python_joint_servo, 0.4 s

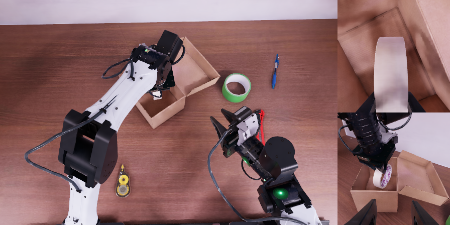R joints 15 46 17 18 -19 -4, 283 -112 231, 80 57 -19, 58 -82 -1, 35. L joints -28 125 107 -59 -11 -37, 439 59 115, 28 7 -96, 19 -98 -1, 25. Camera 37 11 902, 36 1 -93, -1 -100 -1
right.servo_j([0.256, 0.810, 0.304, 0.306, -0.339, -0.062])
right.gripper.move(0.035)
left.servo_j([-0.491, 2.186, 1.867, -1.031, -0.194, -0.646])
left.gripper.move(0.025)

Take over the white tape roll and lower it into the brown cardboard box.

left.servo_j([-0.477, 2.199, 1.780, -0.961, -0.165, -0.637])
left.gripper.move(0.000)
